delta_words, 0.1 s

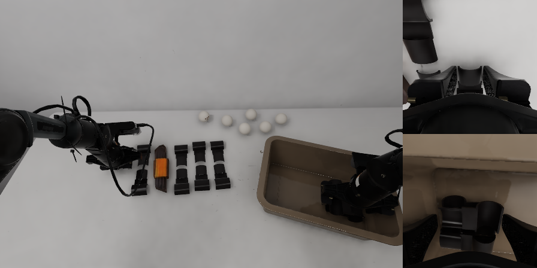R 355 553 245, 13 98 15, -96 9 27, 93. L -247 572 381, -2 96 29, -100 0 -8, 35. Camera 586, -1 75 66, 100 2 0

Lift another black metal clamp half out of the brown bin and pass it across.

R right 0 tipaway 0 close 3 L right 1 down 2 near 2 tipnear 1 close 3
